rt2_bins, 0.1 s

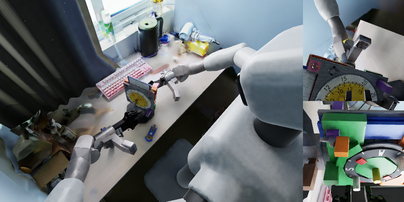R 468 -47 105, 21 98 2, 0 -2 100, 21. L 356 71 157, -5 -99 -15, -41 16 -90, 19. Camera 91 256 798, 37 -36 -85, -69 -72 0

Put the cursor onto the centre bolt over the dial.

0 128 128 128 128 128 128 179 127 127 128 128 128 127 186
